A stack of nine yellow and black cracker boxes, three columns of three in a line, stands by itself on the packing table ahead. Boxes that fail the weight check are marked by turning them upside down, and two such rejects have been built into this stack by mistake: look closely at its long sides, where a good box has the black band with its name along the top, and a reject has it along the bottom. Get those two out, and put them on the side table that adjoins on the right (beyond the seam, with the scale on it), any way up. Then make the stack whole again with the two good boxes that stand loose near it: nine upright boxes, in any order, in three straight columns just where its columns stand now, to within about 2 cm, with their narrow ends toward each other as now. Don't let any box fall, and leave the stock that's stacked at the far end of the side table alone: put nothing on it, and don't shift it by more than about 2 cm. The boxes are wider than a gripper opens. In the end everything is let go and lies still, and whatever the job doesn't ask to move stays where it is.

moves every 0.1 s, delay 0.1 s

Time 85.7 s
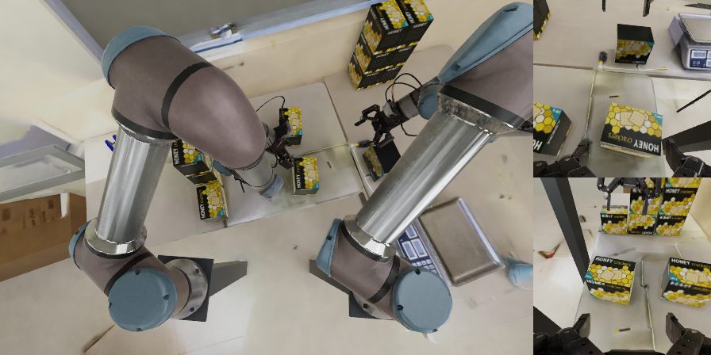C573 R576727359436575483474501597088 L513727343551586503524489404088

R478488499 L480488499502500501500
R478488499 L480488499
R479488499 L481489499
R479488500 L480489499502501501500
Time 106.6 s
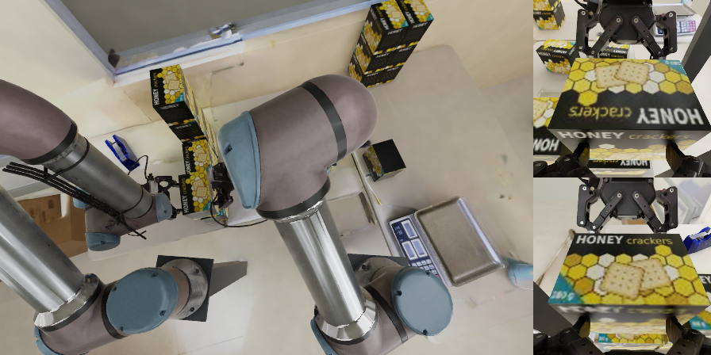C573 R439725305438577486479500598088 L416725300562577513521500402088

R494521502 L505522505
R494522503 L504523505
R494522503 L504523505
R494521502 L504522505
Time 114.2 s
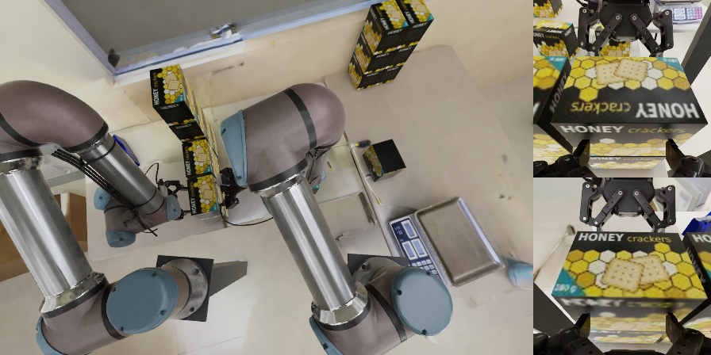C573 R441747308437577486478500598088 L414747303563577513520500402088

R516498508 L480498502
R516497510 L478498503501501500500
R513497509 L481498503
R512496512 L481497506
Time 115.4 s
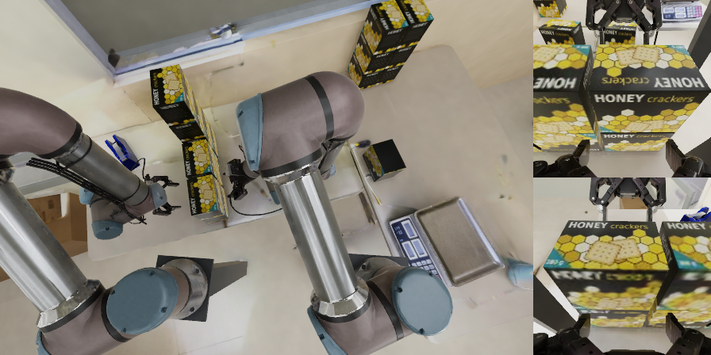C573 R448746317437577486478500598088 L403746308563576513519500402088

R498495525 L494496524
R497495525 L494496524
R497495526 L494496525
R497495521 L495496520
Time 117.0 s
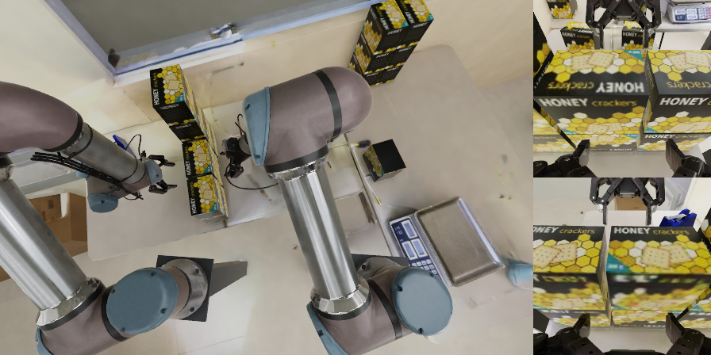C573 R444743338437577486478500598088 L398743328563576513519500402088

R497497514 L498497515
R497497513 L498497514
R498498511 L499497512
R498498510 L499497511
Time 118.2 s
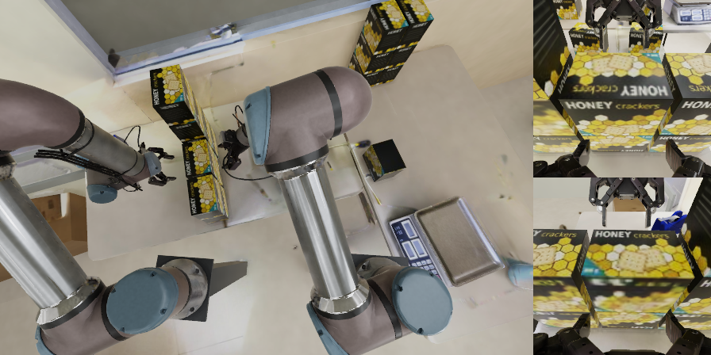C573 R442741345437577486478500598088 L397742335563576513520500402088

R500500504 L500499505
R500500504 L500499505
R500500504 L500499504
R499500504 L500499504
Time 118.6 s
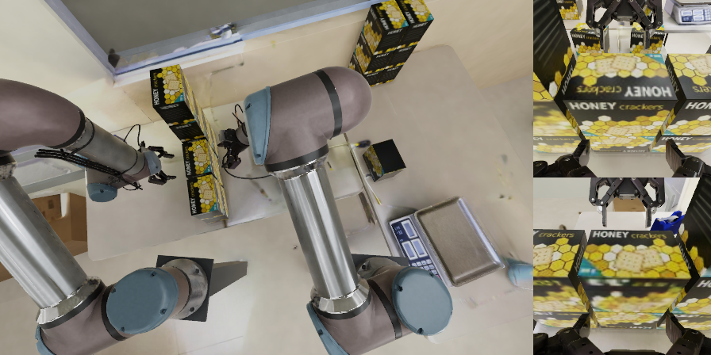C573 R442741346437577486478500598088 L397741336563576513520500402088

R499500504 L500499504
R499500504 L500499505
R499499503 L500499505
R499499503 L500499505
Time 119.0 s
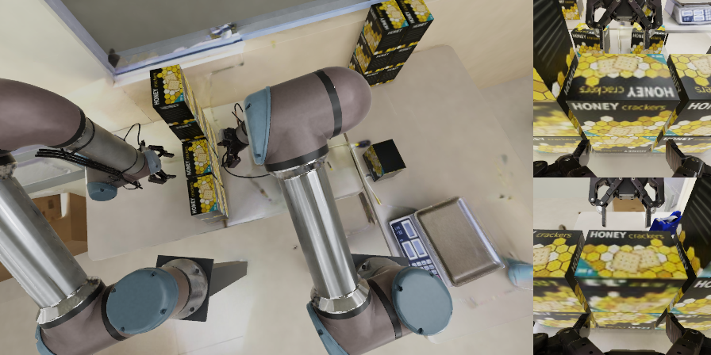C573 R441741347437577486478500598088 L397741337563576513520500402088

R499500503 L500499504
R500500502 L500499503
hold
hold
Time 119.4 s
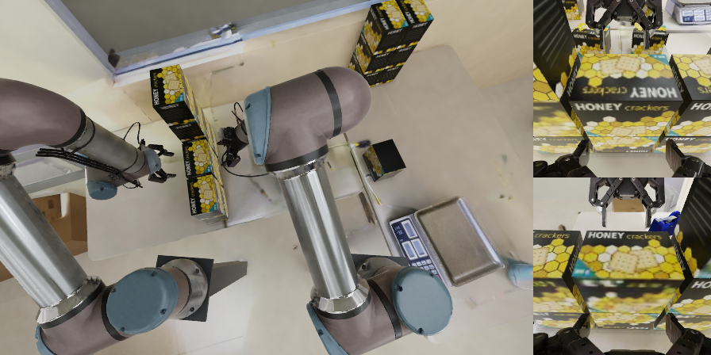C573 R441741348437577486478500598088 L396741338563576513520500402088

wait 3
R496504499 L505503501
R491507498 L510507502
R486510497 L514511503
R482512496 L517514502
R481514496 L519516502
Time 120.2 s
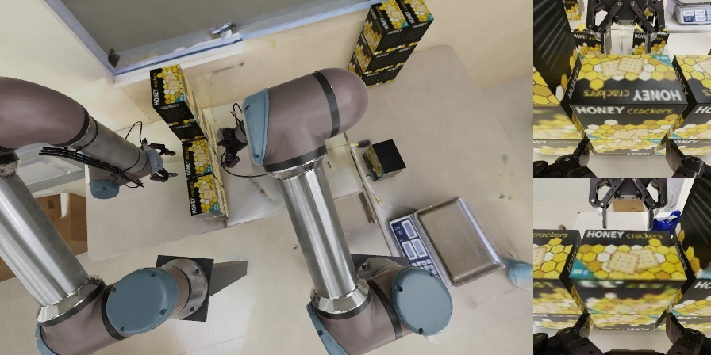C573 R440743347437577486478500598088 L398742339563576513520501402088

R482513497 L517514502
R482512497 L518513502
R483510497 L517511502
R484508497 L516510501
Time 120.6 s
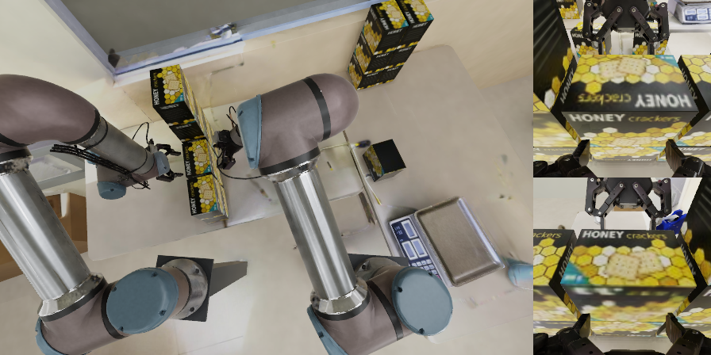C573 R435746347437576486478500598088 L402745340563576513520501402088

R486505497 L514507501
R487503497 L513505501
R488502497 L511503500
R489501497 L510503500
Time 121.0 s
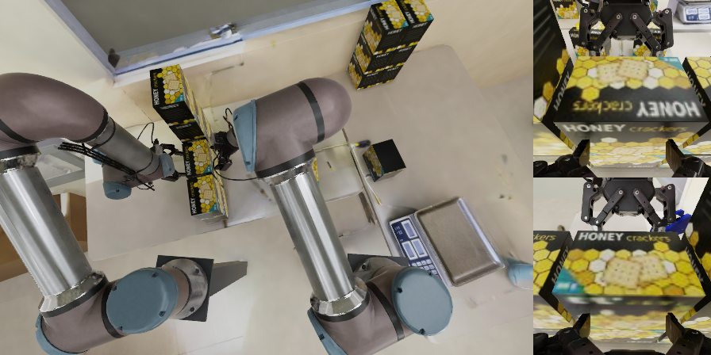C573 R432747346437576486478500598088 L406747341563576514520501402088

R491501498 L509502500
R492500498 L508502500
R493499498 L507501499
R494498498 L506500499
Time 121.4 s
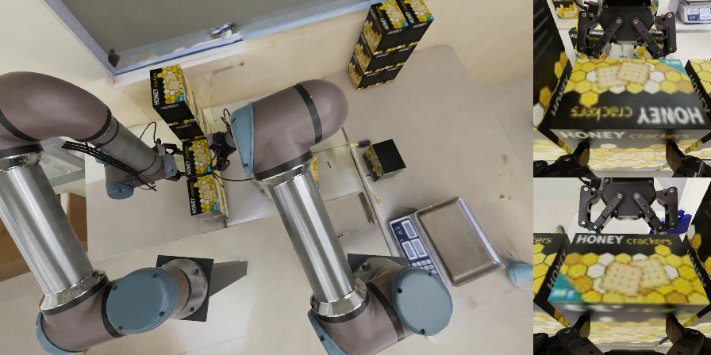C573 R430748346437577486479500598088 L407747341563577514521501402088

R494494497 L506496498
R495491497 L505493498
R494487497 L505489498
R494483498 L505485499
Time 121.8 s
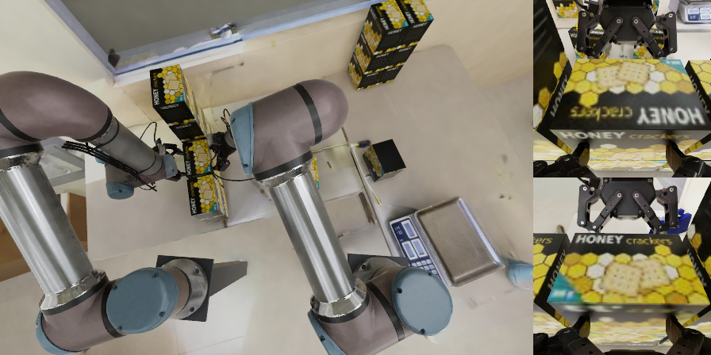C573 R430747346438577486479501598088 L408746341562577514521500402088

R494481499 L505484499
R494480498 L505483499
R494483498 L505487499
R494487498 L505491499
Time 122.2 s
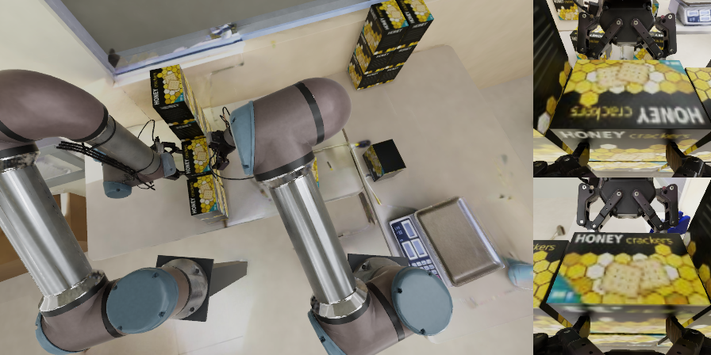C573 R430744346438577486479501598088 L408743341562577514521501402088

R494490498 L505494499
R494493498 L505497499
R494494498 L505498499
R494495498 L505499499
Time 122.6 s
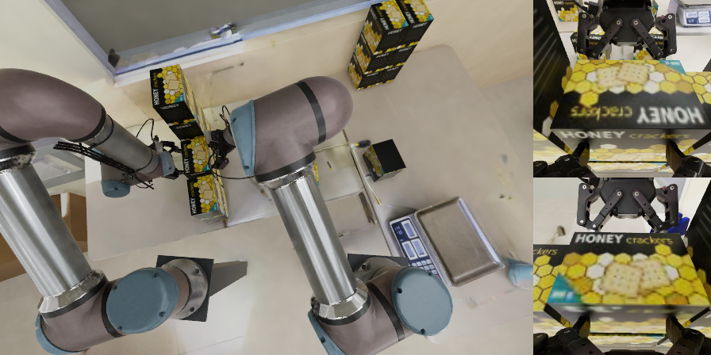C573 R430742346438577486479501598088 L408741341562577514521501402088

R494495498 L505499499
R494495498 L505499499
R494495498 L505499499
R494495498 L505499499
R494495498 L505499499
R494495498 L505499499
R494495498 L505500499
R494495498 L505500499
R493495498 L505500499
R494495498 L505500499
R494489498 L505494500
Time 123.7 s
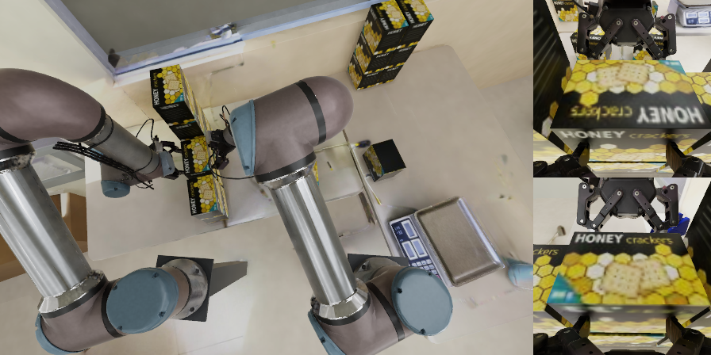C573 R430742346438577486479501598088 L408741341562577514521500402088

R494483498 L505488499
R493478498 L504482499
R493474498 L504478499
R493472498 L504476499
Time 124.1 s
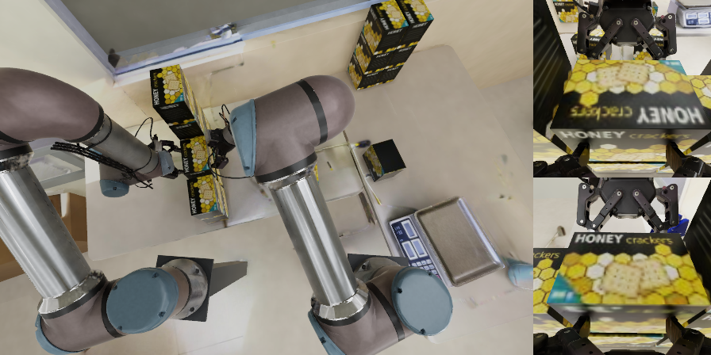C573 R430740346438577486479501598088 L408739341562577514521501402088

R493471498 L504475499
R493470498 L505475499
R493473498 L505478499
R493473498 L505478499
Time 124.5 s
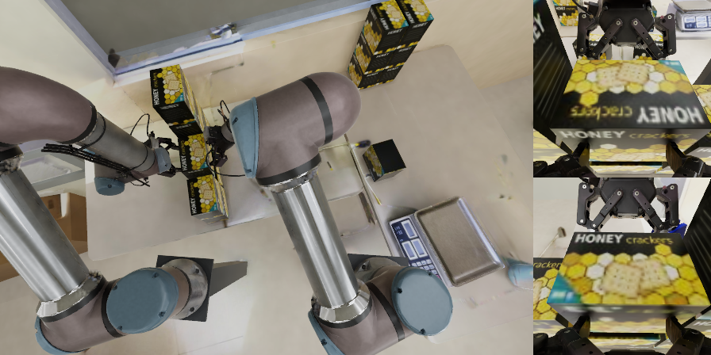C573 R430734346438577486479501598088 L408733341562577514521501402088

R494473497 L505478499
R494472498 L505477499
R493471498 L505476499
R493471498 L505475499
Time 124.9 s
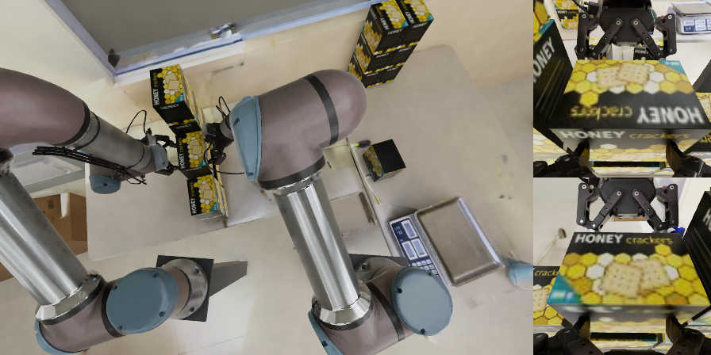C573 R430729346438577486479501598088 L407728341562577514521501402088

R494471498 L505475499
R493470498 L505475499
R493470498 L505475499
R493476498 L505480499
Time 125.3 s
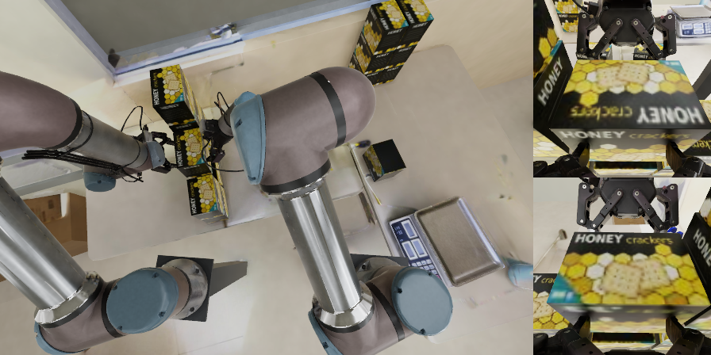C573 R430723346438577486479501598088 L407722341562577514521501402088

R494476496 L505480498
R494476495 L505480497
R494474495 L505478496
R494475494 L505480496
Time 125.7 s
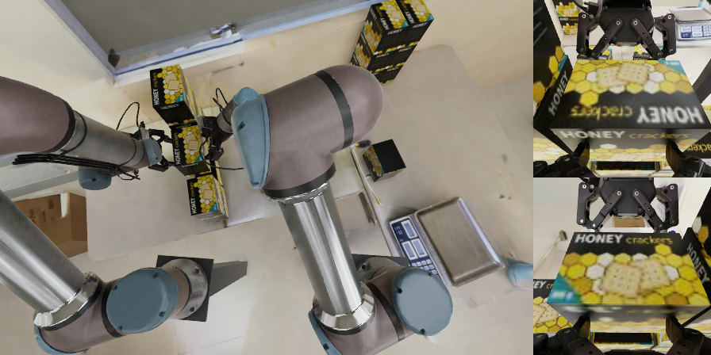C573 R430718346438577486479500598088 L407717341562577514521501402088

R494475491 L506480493
R495475489 L507480490
R495478489 L507482490
R496479486 L508484487
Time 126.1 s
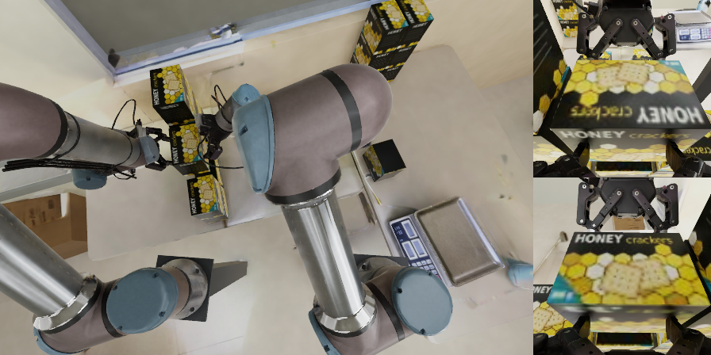C573 R431713345438577486479501598088 L408712340562577514521501402088

R497481483 L508485484
R497483482 L508488484
R497485480 L509490482
R498487478 L510492480
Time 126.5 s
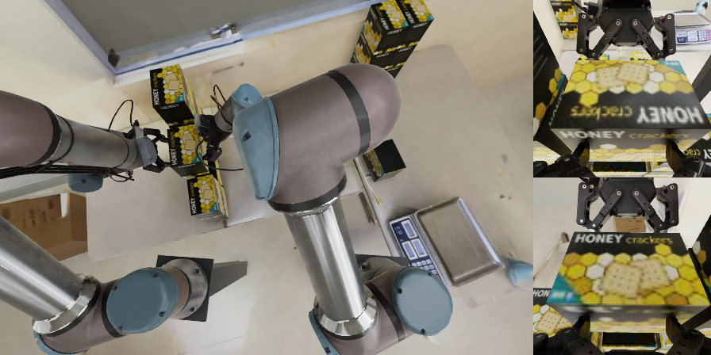C573 R431710342438577486479501598088 L408708337563577514520501402088

R498488476 L510493478
R498490477 L510494479
R498491477 L510496478
R499493476 L510497478
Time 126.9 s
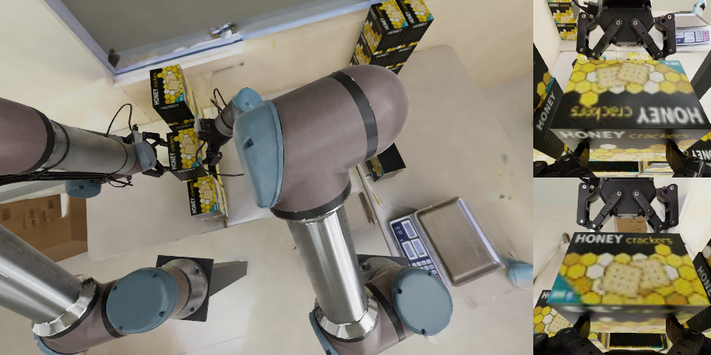C573 R432708337438577486479501598088 L409707332563577513521501402088

R499494475 L510499477
R499495474 L510499476
R499495474 L511500476
R499496473 L511500475
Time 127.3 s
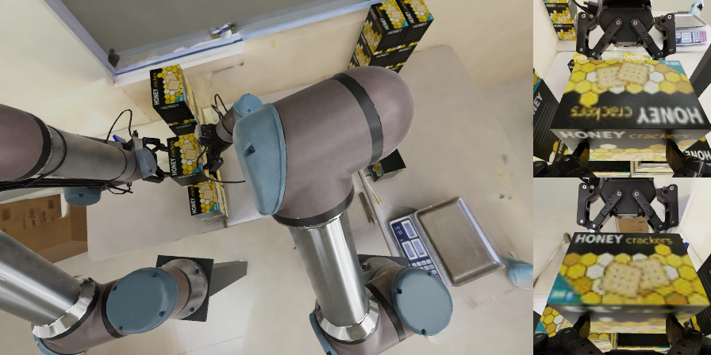C573 R433707332438577486479501598088 L410706327563577513521500402088

R499496473 L511500475
R499496473 L511500475
R498496478 L510499480
R499496478 L510500480
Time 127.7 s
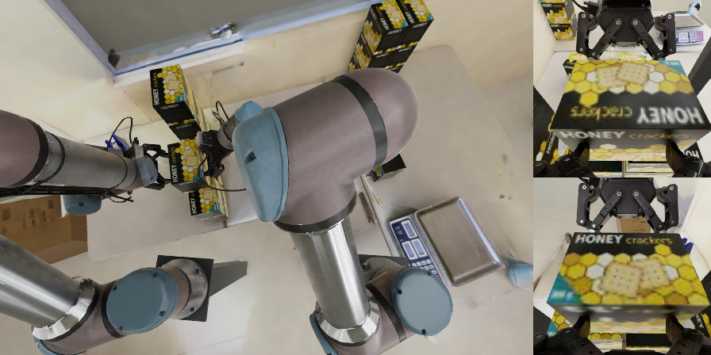C573 R434708326438577486479501598088 L412706321562577514521501402088

R499496477 L510500480
R499497476 L510501478
R499498475 L510501477
R499498474 L510502476
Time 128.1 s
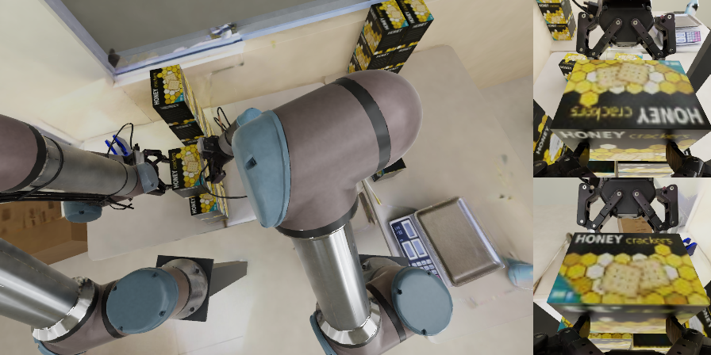C573 R436708321438577486479501598088 L413707317563577513521500402088

R499498473 L510501476
R499498474 L510501476
R498498476 L510501478
R498499477 L509503480
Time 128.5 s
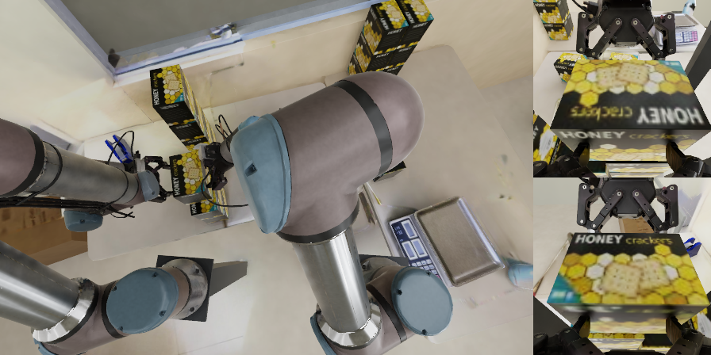C573 R437708316438577486479501598088 L414707311563577513520500402088

R498500479 L509504482
R497501481 L508505484
R496501485 L508505488
R496503487 L507506490
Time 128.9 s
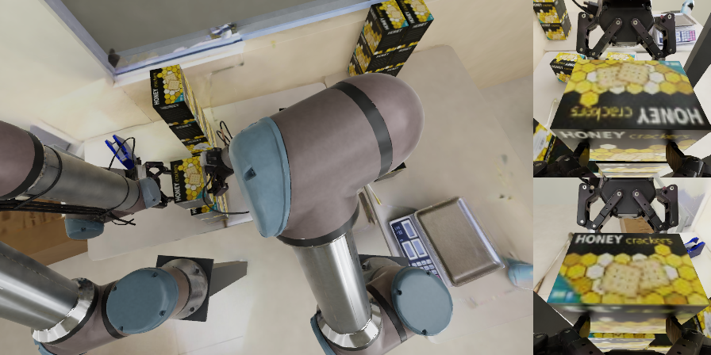C573 R438709312438577486479500598088 L415708307562577514520501402088

R496504489 L507507491
R495505490 L507508492
R495506491 L507508494
R495506492 L506508495
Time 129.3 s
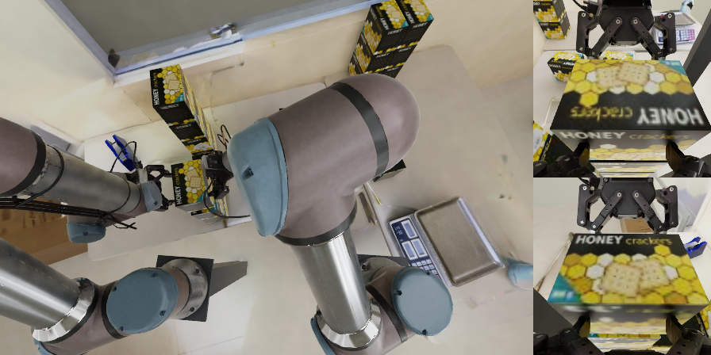C573 R438710310438577486479500598088 L415709305562577514521501402088

R495505493 L506507496
R495504494 L506507497
R494504496 L506506498
R494504496 L505506499
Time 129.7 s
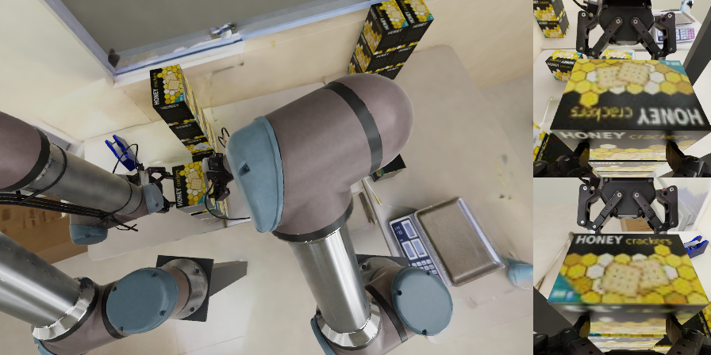C573 R438712309438577486479500598088 L416711304562577514520501402088

R494503497 L505505499
R494502497 L505505499
R494502497 L505504499
R494502497 L505504500
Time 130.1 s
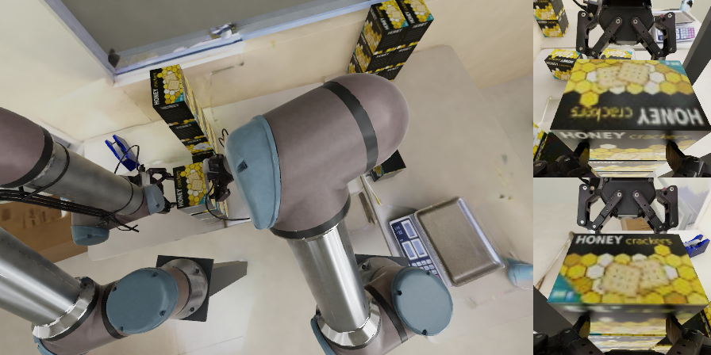C573 R438713308438577486479500598088 L416713304563577513520501402088

R494501497 L505503500
R494501497 L505503499
R494501497 L505503499
R494502497 L505504499
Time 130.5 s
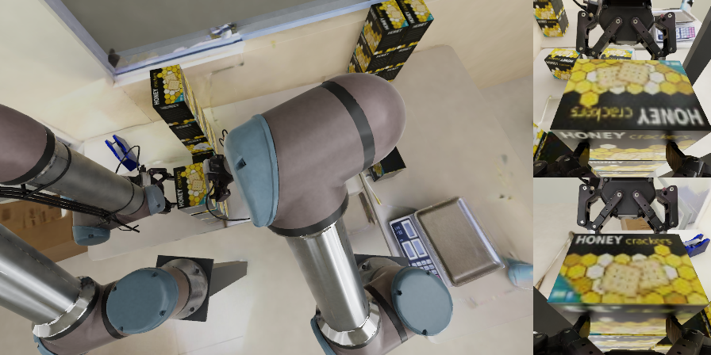C573 R438714308438577486479500598088 L416714304563577514520501402088

R494502497 L505504500
R494501497 L505503499
R494501497 L505503499
R494501497 L505503500
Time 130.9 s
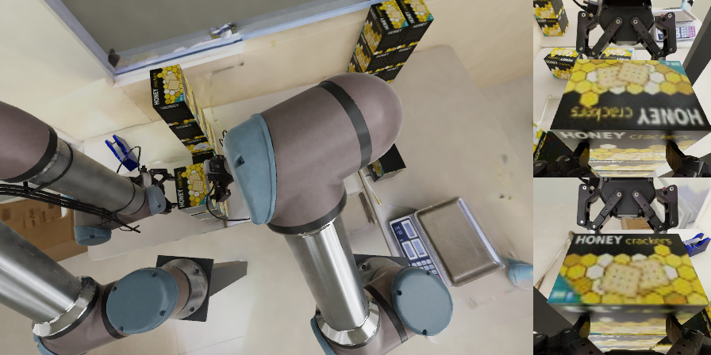C573 R438715308438577486479500598088 L416715304562577514520501402088

R494501498 L505503500
R494500497 L505502500
R494499497 L505501499
R494499497 L505501499
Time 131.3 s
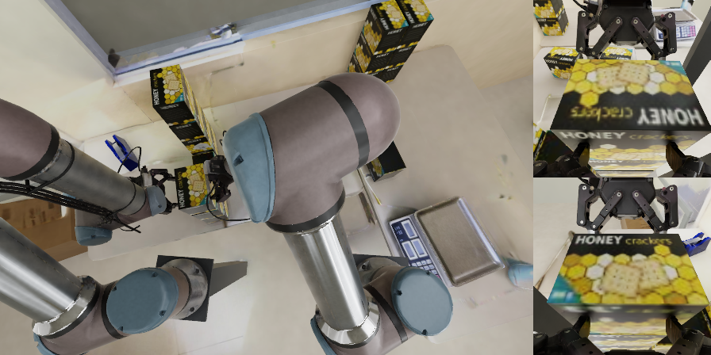C573 R438716308438577486479500598088 L416715304563577514520501402088

R494499498 L505501500
R494499498 L505501500
R494498497 L505500499
R494498497 L505500499
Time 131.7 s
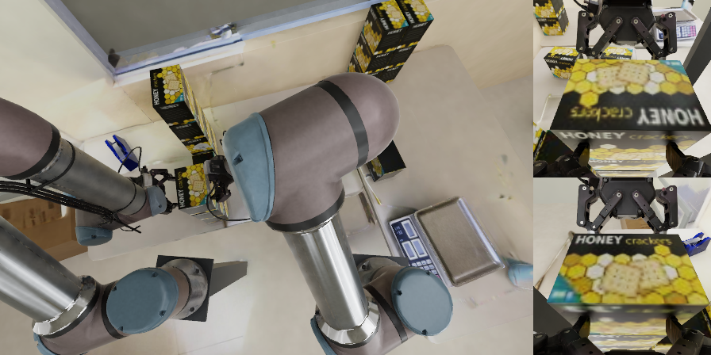C573 R438716308438577486479500598088 L416716304562577514521501402088

R494498497 L505500499
R494498497 L505500500
R494498497 L505500500
R494498497 L505500499
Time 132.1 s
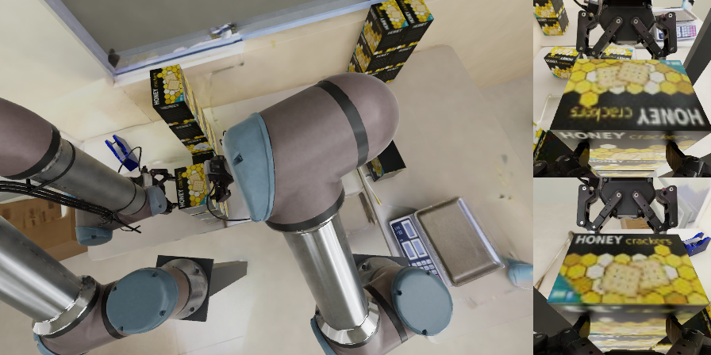C573 R438716308438577486479500598088 L416716304562577514521501402088

R494498497 L505500499
R494498498 L505500500
R494498498 L505500500
R494498497 L505500499
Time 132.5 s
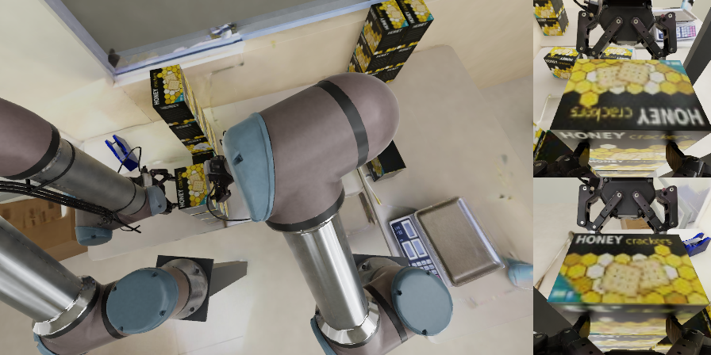C573 R438716308438577486479500598088 L416716304562577514521501402088

R494498497 L505500499
R494498497 L505499499
R494498498 L505500500
R494498498 L505500500
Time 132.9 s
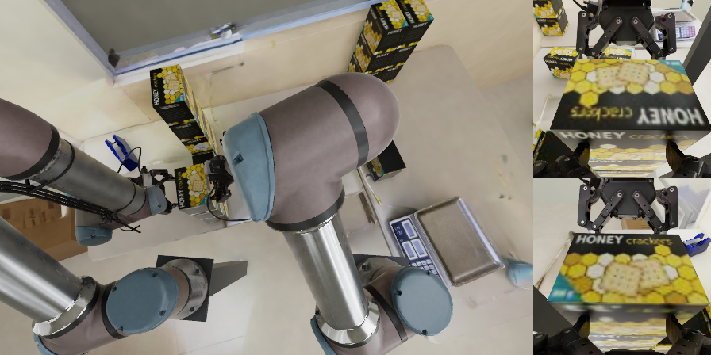C573 R438716308438577486479500598088 L416716304563577514520501402088

R494498497 L505500500
R494498497 L505500499
R494498497 L505500499
R494498498 L505500500
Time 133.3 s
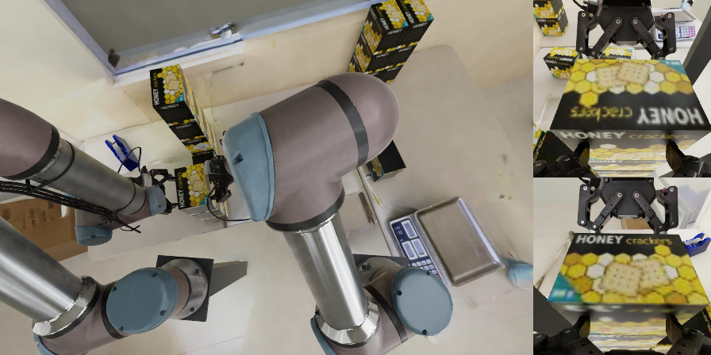C573 R439716308438577486479500598088 L416716304563577513520501402088

R494498498 L505500500
R494498497 L505499499
R494498497 L505499499
R494498497 L505500500
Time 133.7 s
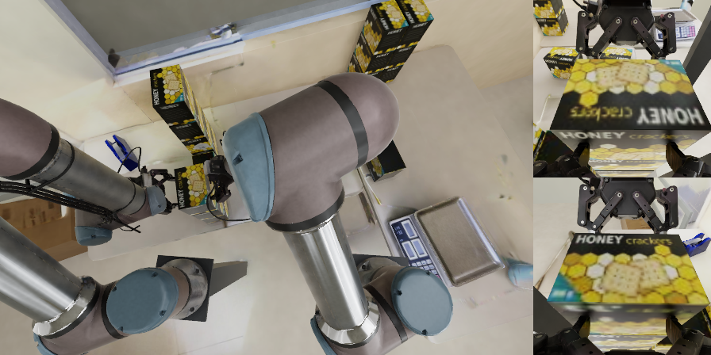C573 R438716308438577486479500598088 L416716304563577513520501402088

R494498498 L505500500
R494498497 L505500500
R494498497 L505500499
R494498497 L505499499
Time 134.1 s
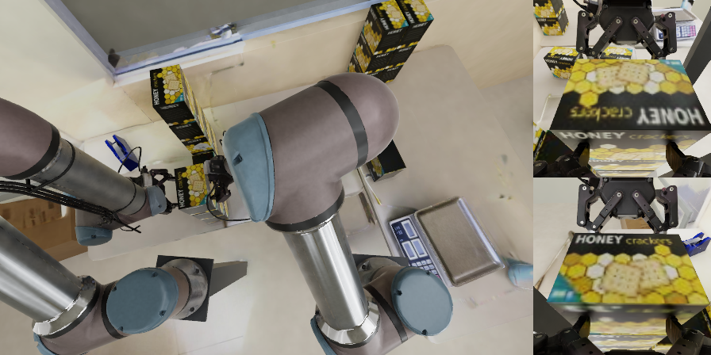C573 R438716308438577486479500598088 L416716304563577514520501402088

R494498498 L505500500
R494498498 L505500500
R494498498 L505500500
R494498497 L505499499
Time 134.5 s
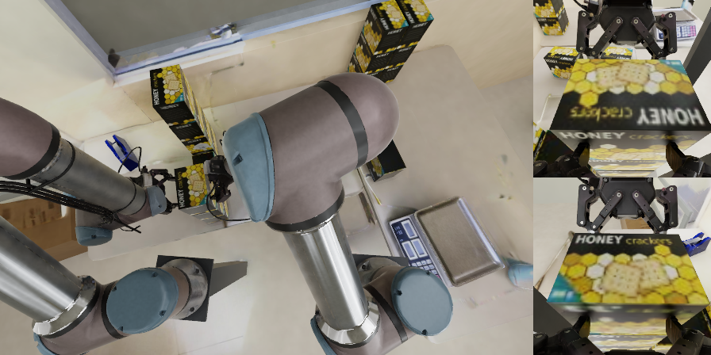C573 R438716308438577486479500598088 L416716304562577514521501402088

R494498497 L505499500
R494498498 L505500500
R494498498 L505500500
R494498497 L505500500
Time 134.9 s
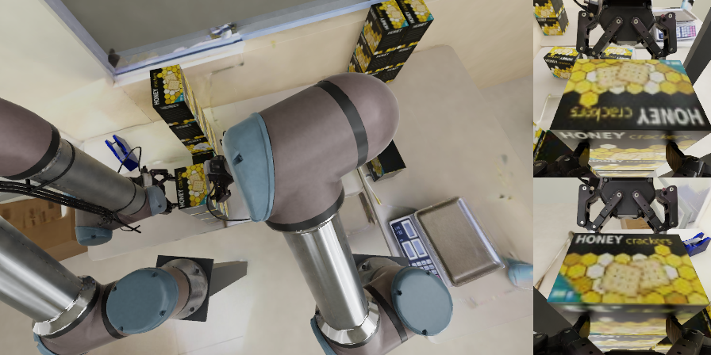C573 R438716308438577486479500598088 L416716304562577514521501402088

R494498497 L505500499
R494498497 L505500500
R494498498 L505500500
R494498497 L505500500
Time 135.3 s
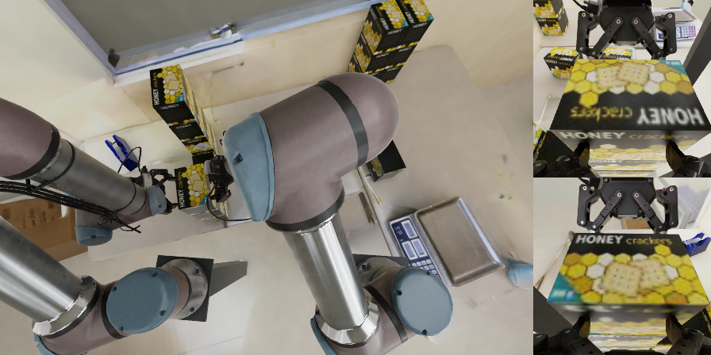C573 R438716308438577486479500598088 L416716304562577514521501402088

R494498497 L505499499
R494498497 L505499499
R494498498 L506500500
R494498498 L505500500
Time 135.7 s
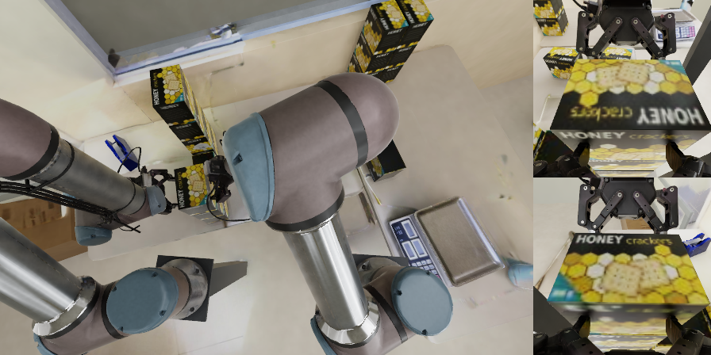C573 R438716308438577486479500598088 L416716304563577513520500402088

R494498497 L505500500
R494498497 L505500499
R494498497 L505499499
R494498498 L505500500
